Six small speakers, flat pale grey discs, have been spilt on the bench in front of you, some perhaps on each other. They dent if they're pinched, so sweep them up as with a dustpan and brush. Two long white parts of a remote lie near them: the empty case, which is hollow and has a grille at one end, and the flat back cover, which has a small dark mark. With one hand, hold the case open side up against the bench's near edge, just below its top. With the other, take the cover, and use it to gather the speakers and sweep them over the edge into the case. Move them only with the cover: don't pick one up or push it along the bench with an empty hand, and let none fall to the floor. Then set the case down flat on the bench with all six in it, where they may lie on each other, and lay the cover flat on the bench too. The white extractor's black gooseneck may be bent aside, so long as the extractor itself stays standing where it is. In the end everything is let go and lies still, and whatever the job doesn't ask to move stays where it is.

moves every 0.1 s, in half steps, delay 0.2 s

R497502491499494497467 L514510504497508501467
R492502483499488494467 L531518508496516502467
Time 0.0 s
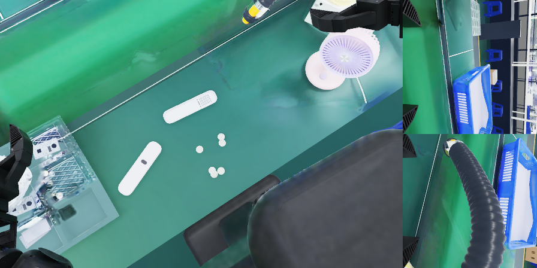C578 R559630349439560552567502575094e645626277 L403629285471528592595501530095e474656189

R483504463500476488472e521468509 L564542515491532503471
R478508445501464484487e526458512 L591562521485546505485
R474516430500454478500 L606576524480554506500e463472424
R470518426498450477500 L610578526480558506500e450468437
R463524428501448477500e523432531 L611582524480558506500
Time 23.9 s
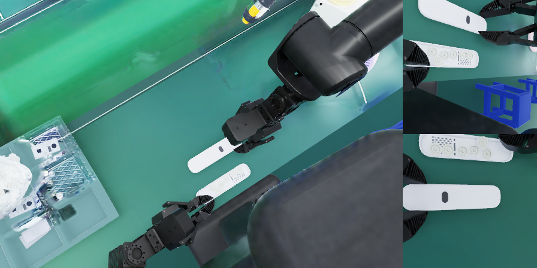C578 R522683284464591479448499585035e606586330 L507682248565564541553500415001e464624139

R500500500500500500510 L500500500500500500506
hold
hold
hold
hold
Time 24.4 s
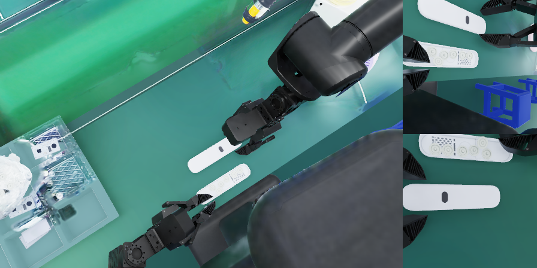C578 R522683284464591479448499585047e607586329 L507682248565564541553500415009e464624138

R500484500 L498484499
R502470501 L497470498
R507438512 L477448495
R518416516 L457436489
R511428516 L456450491
R506450513 L467466495
R504476505 L485482497
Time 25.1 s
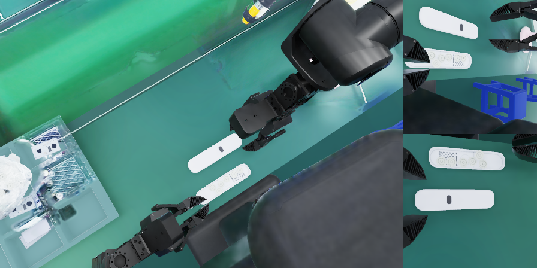C578 R525671285465591478448500586047e612580328 L502671246566564540552500415009e464621136

R500490504 L494494498
hold
hold
hold
hold
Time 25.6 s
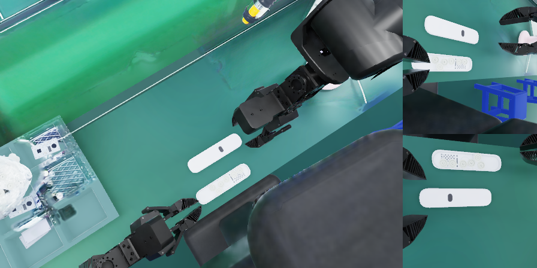C578 R526667286464591479448499585047e615577327 L499668246565564541553500415009e465619135

hold
hold
hold
hold
hold
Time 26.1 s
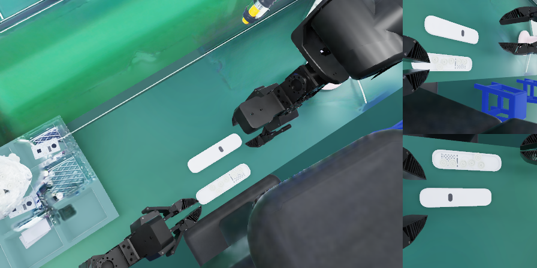C578 R526666286464591479448499585047e615577327 L499668245565564541553500415009e465619135

hold
hold
hold
hold
hold
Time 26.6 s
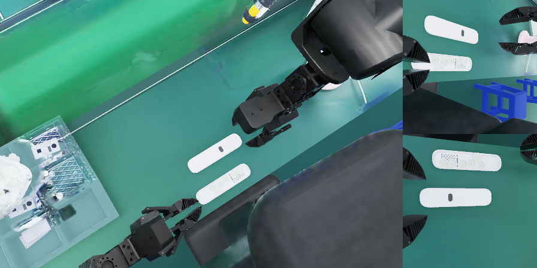C578 R526666286464591479448499585047e615577327 L499668245565564541553500415009e465619135

done
